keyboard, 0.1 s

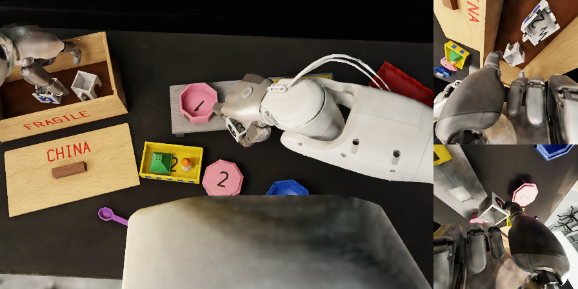R 43 680 247, -1 100 1, 53 1 -85, 44, tips -58 -64 202, -56 -119 202, -28 -75 100, -8 -78 93, 10 -86 82. L -327 687 370, 5 100 -6, 17 5 98, 64, tips -54 60 198, -54 136 199, -26 77 97, -6 79 93, 13 86 84. Camera 783, 0 96 30, 100 0 0

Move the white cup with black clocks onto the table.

R> a4 f2 s20 q7 x44 L> d7 r1 w1 e2 l3 z4
